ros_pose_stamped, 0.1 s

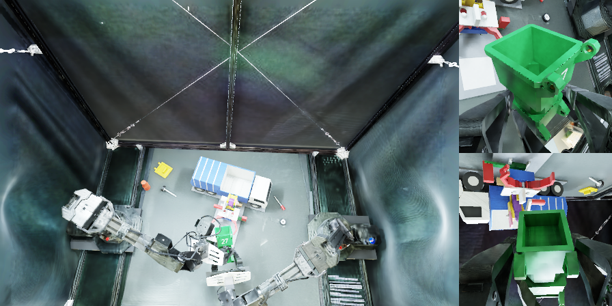R -101 -3 191, 83 14 -54, -15 99 3, 51. L -86 1 218, 34 -62 -70, -32 -78 53, 62. Camera -218 11 1257, 44 -2 -90, 3 -100 3
right_pose: {position: {x: -0.1012, y: -0.0031, z: 0.1905}, orientation: {x: -0.060, y: 0.876, z: 0.048, w: 0.476}}
right_gripper: {position: 0.0515}
left_pose: {position: {x: -0.0865, y: 0.0007, z: 0.2184}, orientation: {x: 0.917, y: -0.100, z: 0.223, w: 0.316}}
left_gripper: {position: 0.0624}

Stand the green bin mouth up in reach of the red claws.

right_pose: {position: {x: -0.1012, y: -0.0033, z: 0.1905}, orientation: {x: -0.060, y: 0.876, z: 0.048, w: 0.475}}
right_gripper: {position: 0.0101}
left_pose: {position: {x: -0.0829, y: 0.0014, z: 0.2124}, orientation: {x: 0.919, y: -0.097, z: 0.224, w: 0.310}}
left_gripper: {position: 0.0632}
